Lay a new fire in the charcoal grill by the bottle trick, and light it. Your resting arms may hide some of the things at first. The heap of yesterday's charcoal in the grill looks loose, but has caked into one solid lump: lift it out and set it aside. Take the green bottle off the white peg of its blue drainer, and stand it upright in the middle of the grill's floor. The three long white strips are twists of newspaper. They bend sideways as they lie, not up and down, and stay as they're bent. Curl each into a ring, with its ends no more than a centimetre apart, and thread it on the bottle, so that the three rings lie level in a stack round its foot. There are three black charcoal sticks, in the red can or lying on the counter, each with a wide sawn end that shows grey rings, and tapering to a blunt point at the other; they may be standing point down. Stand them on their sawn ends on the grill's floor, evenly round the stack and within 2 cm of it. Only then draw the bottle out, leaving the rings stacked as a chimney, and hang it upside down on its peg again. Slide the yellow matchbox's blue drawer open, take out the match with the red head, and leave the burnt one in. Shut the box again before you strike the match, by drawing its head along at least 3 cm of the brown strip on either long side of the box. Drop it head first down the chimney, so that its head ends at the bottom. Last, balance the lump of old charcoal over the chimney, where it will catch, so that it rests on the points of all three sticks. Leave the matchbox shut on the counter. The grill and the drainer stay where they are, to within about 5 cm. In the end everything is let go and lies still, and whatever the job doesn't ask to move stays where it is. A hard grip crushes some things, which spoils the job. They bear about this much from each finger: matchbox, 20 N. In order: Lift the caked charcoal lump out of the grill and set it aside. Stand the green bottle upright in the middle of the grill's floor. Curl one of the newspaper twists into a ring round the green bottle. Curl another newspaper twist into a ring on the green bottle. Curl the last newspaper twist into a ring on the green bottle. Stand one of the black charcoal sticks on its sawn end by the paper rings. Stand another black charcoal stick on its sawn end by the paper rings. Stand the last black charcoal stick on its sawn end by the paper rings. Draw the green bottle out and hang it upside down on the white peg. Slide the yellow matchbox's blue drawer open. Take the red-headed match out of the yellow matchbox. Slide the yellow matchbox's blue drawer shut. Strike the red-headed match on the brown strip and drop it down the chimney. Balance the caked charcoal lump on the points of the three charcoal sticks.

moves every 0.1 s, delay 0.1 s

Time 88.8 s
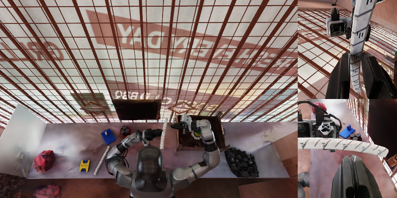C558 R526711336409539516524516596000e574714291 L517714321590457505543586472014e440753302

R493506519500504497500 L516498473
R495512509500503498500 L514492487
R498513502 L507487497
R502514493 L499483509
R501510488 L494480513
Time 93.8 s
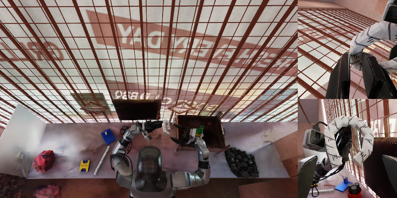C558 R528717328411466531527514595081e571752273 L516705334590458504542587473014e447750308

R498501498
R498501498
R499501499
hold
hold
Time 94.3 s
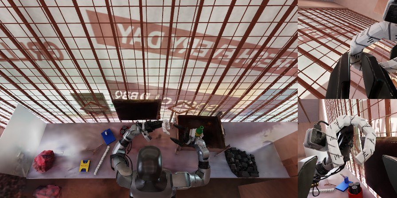C558 R528717328410467530526514595081e571753274 L516705335591458504542587473014e447751308

hold
R492504504498498500500
R484508507496495501500
R487507507497496501460
R495505505498499501460
R500502502499500500460
R500500502500500500475
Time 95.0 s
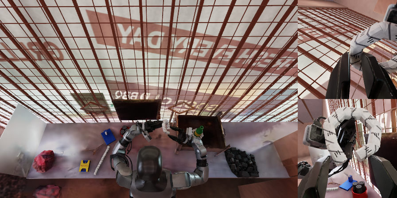C558 R524719329409468527522517596033e570753276 L516705335590457505542587473014e447751308

R500499502500500501488
hold
hold
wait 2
R502502499
R504505498
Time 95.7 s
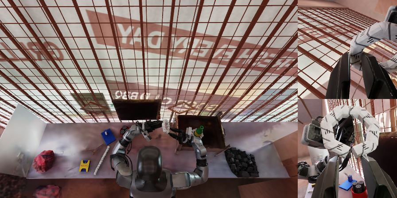C558 R524720330409467527522517596026e570753276 L516705335591458504542587473014e447751308

R504505498500501500540
R502503499500501500540
R501502500499500499540 L499498501
R500501500500500499524 L499498501
R500502500500500499511
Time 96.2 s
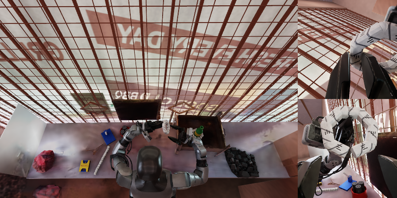C558 R525720329410467527522517596078e570754275 L517706334591458504541587473014e447751308

R500502500
hold
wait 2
R496495502
R491488505
R487483506
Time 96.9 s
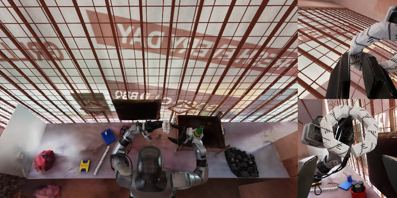C558 R524719331410468528524516596080e570753276 L517706335591458504541587473014e447751308

R485481504
R490488502499499501460
R494494500499499501460
R498498500499499500460
R498498499499499500460
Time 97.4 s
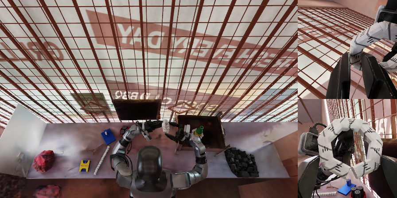C558 R520714332410467528523516596074e570752280 L516705335590458505542587473014e447750308

R498499499499499500460
R498499499 L501501499
R498499499 L501501499
L501501499
L501501499
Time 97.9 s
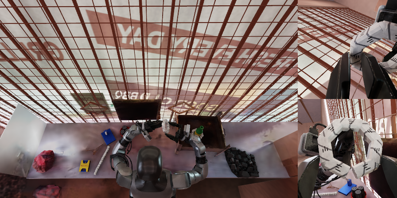C558 R520714332410468528523517596074e570751280 L516705335590457505543586473014e447750308

L501501499
L501501498
L501501499
L501501499
L501501499
L501501499
L501501499
L501501499
L501501499
L501501499500500501514
L501501499500500501513
L501501499500500501510
R503499502 L499499503
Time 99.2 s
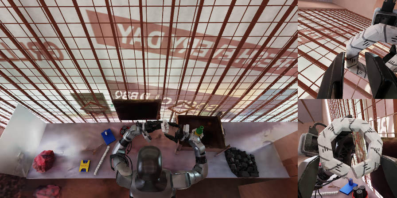C558 R519714331409468527522518596074e570751281 L517706334591459503541587473026e447750308

R503499502 L499499503
R503499502 L499499503
R502500501 L483509505
L466519507
R511504502498506496490 L460524509493495500500
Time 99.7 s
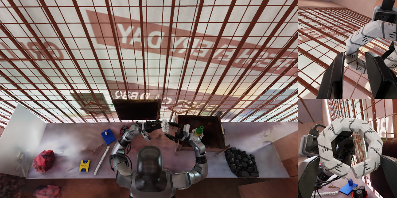C558 R520714332409468527522517596074e571750279 L512710336592460505540588473026e444751305

R520508503495510492490 L464521509487492500500
R530511502493515488490 L470519509482488501500
R535509501492516488490 L472518511479486500500
R543510502491519485490 L470522512475484501510
R549509503491521484490 L468524512473482501510
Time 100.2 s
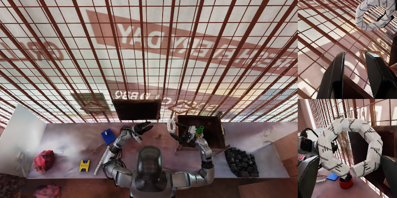C558 R535719333415491552549520585074e576744270 L496723341588471537545578456032e431753290

R555511505491524483490 L466528511471482502506e477494464
R559512506491525482490 L466529509471481502500e480491465
R562515508492525481490 L464530508471481503500
R561518508492524483490 L463532505471482504500
R558520508492522485490 L461534502470482503500
